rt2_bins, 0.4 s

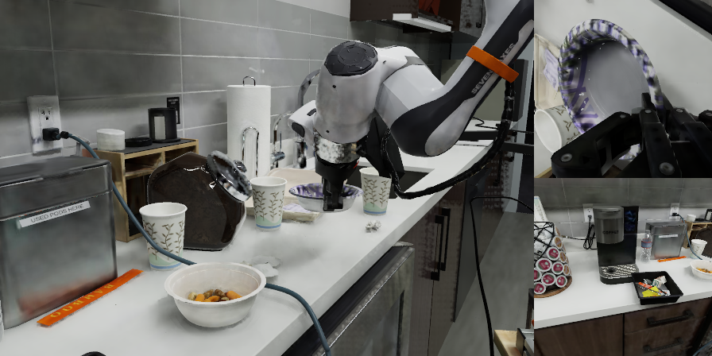R 424 -292 123, 10 -63 -77, -12 76 -64, 10. Camera 380 620 372, 17 -96 -21, -98 -18 0

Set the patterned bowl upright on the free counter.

0 119 108 100 128 128 113 226
